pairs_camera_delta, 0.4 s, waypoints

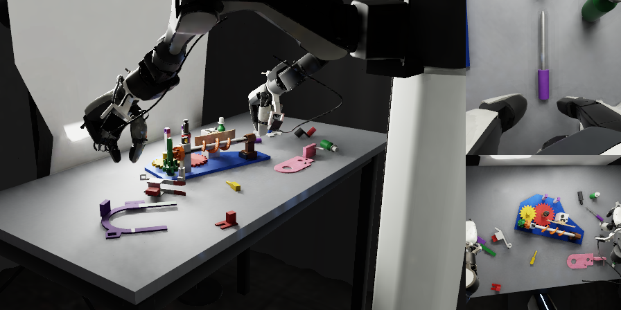R 84 -81 1699, -17 95 27, -21 -30 93, 32, tips -12 -101 80, -12 -43 86, -23 -74 14, -41 -74 7, -58 -73 -5. L -237 7 1190, 19 91 37, -92 3 39, 24, tips 13 -96 78, 13 -47 77, 18 -72 14, 35 -73 4, 53 -71 -3. Camera 492, 0 -95 -31

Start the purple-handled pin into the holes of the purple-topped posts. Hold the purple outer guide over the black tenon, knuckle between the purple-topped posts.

R: rotation rx=+0.0 ry=+0.1 rz=+0.0 grip=+6 thumb thumb_x=+0 thumb_y=+1 thumb_z=+0 | L: position x=-42 y=+79 z=-40 rotation rx=+3.3 ry=-3.9 rz=-4.7 grip=+7 thumb thumb_x=+0 thumb_y=+0 thumb_z=+0 index index_x=+0 index_y=+0 index_z=+0 ring ring_x=+0 ring_y=+0 ring_z=+0
